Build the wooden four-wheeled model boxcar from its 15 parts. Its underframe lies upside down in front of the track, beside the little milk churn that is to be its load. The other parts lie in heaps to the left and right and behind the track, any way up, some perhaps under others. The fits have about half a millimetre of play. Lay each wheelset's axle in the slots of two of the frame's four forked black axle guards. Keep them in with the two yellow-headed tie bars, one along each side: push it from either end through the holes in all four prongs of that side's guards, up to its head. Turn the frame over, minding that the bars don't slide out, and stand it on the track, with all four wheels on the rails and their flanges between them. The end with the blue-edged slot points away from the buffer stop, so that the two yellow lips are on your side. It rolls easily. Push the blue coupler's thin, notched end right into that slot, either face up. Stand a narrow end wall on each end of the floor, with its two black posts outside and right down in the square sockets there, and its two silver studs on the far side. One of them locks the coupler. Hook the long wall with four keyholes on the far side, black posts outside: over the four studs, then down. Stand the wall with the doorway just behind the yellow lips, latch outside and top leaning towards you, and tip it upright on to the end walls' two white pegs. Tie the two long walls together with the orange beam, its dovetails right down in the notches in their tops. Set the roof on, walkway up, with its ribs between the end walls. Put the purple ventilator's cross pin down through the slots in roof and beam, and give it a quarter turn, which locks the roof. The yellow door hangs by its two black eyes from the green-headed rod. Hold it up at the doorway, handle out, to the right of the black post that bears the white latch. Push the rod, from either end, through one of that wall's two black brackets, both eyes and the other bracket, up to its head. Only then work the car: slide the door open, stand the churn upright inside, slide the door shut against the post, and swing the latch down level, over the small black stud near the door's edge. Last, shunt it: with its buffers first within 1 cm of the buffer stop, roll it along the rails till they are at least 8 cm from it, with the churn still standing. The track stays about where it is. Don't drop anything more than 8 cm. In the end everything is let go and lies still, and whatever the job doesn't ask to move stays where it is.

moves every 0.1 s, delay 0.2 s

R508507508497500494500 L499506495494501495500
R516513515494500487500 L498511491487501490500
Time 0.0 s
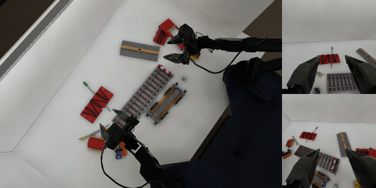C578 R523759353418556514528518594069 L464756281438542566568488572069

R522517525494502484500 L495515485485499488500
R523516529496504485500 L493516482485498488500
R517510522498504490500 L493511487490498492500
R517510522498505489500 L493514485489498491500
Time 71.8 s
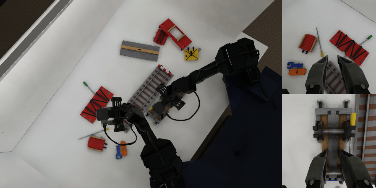C578 R529819306486598487426499567024 L458799283440580493482495598023

L508516491497493501500
L504513493498496501500
L502513494498497501500
L501513494498498501500
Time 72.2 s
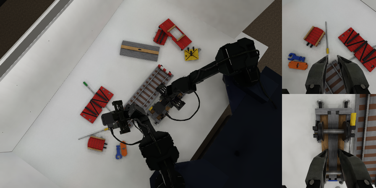C578 R529819306486598487426499567024 L460805279440579484471497596023

L501511495498498501500
L501510495
L500509496499499501500
L500509496499499501500
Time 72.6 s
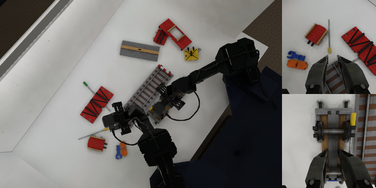C578 R529819306486598487426499567024 L460809278440578481467497594023

L501509495498499500500
L501506496
L500503498
L500502499
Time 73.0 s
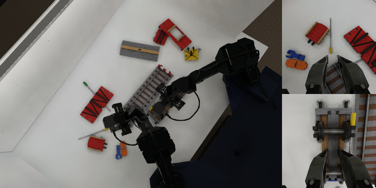C578 R529819306486598487426499567024 L460812277440578480465498594023

hold
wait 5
L495506497
L492512495
L492511494
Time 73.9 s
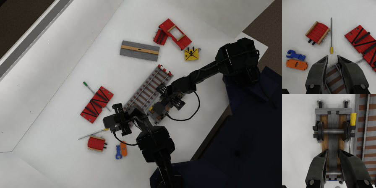C578 R529819306486598487426499567024 L460812276440577479465499594023

L492510495
L493509497
L494507498
L494506498
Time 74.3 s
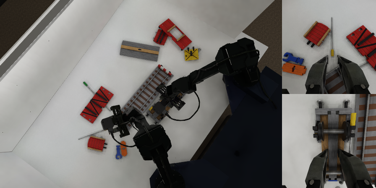C578 R529819306486598487426499567024 L458816275440577479465499594023

L494505499
L494506499
L496504500
L497504500
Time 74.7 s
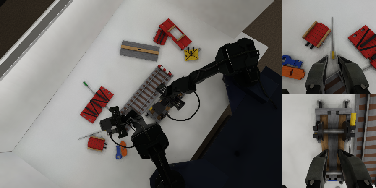C578 R529819306486598487426499567024 L456818274440577479465499594023

L498504500
L498503501
L498502501
L499501501
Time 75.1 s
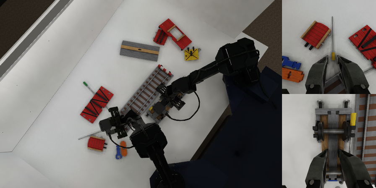C578 R529819306486598487426499567024 L455820273440577479466499594023

hold
L499499501501500500477
L499500500501500500477
L499499500501500500489
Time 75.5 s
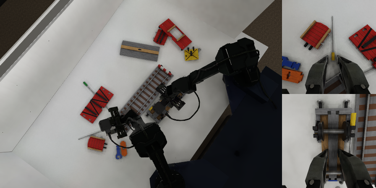C578 R529819306486598487426499567024 L455820274440577479466499594012

L500499500501500500494
L500500500500500500494
L500500499500500500494
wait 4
L501484500
L501468500
L500460500500503500494
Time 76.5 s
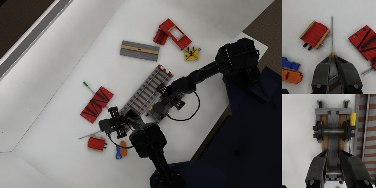C578 R529819306486598487426499567024 L455819274440578480465498594008

L500462500500506499494
L501471498500513498494
L502478498499519498494
L503483498499522498494
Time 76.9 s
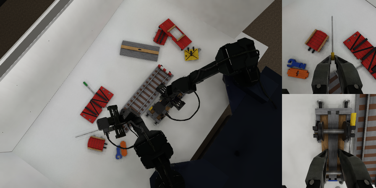C578 R529819306486598487426499567024 L455806274440578485473498596008

L504485498498523498494
L505486497498523499494
L506487496498523499494
L507489495498524499494
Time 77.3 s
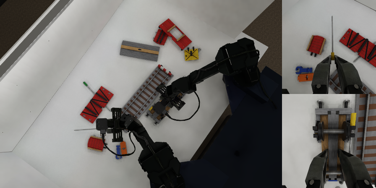C578 R529819306486598487426499567024 L456802273440580498496500600008

L508490495497524500494
L509492494497524500494
L510494493496524500494
L511495492496523500494
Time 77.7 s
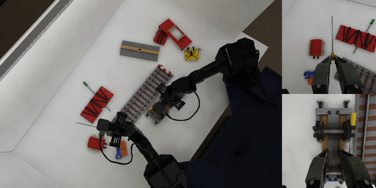C578 R529819306486598487426499567024 L459797271443581514528503596008

L512496492496523501494
L513498491496523501494
L514499491496524501494
L515500490495523501494
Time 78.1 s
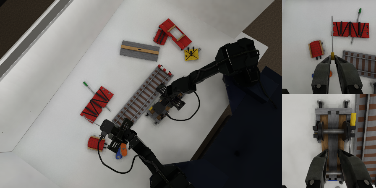C578 R529819306486598487426499567024 L463795268448581527554507584008

L516501490495523501494
L517503489495523501494
L518505489495523500494
L518506489495523500494
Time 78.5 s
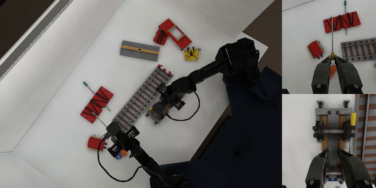C578 R529819306486598487426499567024 L469794265455582536575512565008

L518507490495523500494
L519508490496523500494
L519509489496523499494
L519511490497522498494
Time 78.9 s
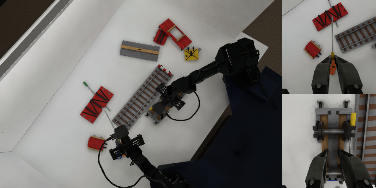C578 R529819306486598487426499567024 L474795261464583542589517543008

L520511491497522497494
L520512492497523496494
L520513493497523495494
L520515493498523494494
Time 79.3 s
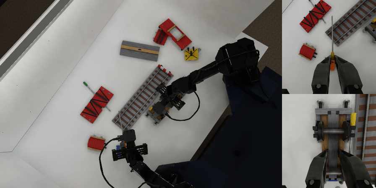C578 R529819306486598487426499567024 L481798258479585548598518512008

L520515494499523493494
L518514496500522492494
L515513498501521491494
L513512501502522491494
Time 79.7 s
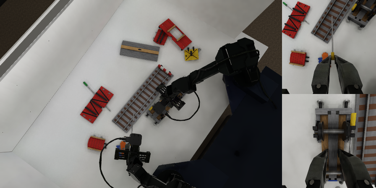C578 R529819306486598487426499567024 L487802255496587549598512487008

L512512502503522491494
L511512502505521491494
L510512503506521491494
L509512504506521491494
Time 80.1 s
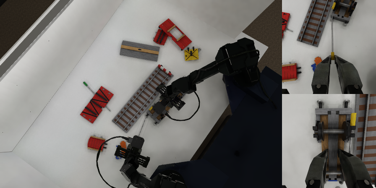C578 R529819306486598487426499567024 L493806255520585549591503458008

L509511505506521491494
L508509506505515494494
L507508507503509496494
L507506507502506497494
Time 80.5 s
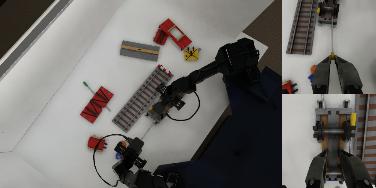C578 R529819306486598487426499567024 L495810256538579548579499439008

L508506508502505497494
L508506508502505498494
L507505509502505498494
L505504507502504498494
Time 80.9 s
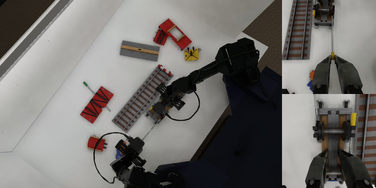C578 R529819306486598487426499567024 L497812257542578547575498434008

L503503505
L502501503
L502501503
L502501503
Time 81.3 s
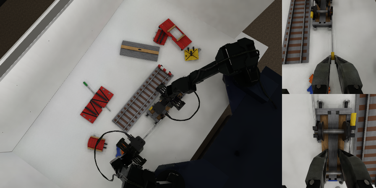C578 R529819306486598487426499567024 L498812258544577546574498432008

L502501503
L502500502
L502500501
hold
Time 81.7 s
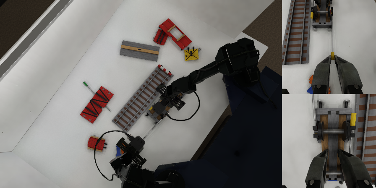C578 R529819306486598487426499567024 L498812259545576546573498432008

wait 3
L502499503
L504499505500500501494
L504499506
L502499503
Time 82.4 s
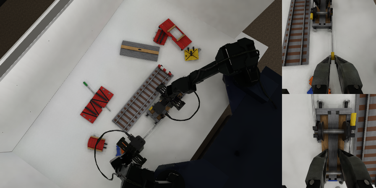C578 R529819306486598487426499567024 L498812259545576547573498432008

hold
hold
hold
hold
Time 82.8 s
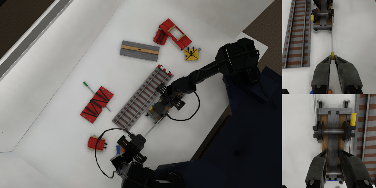C578 R529819306486598487426499567024 L499812261545576547573499431008

L501499498
L501500499
hold
hold
hold
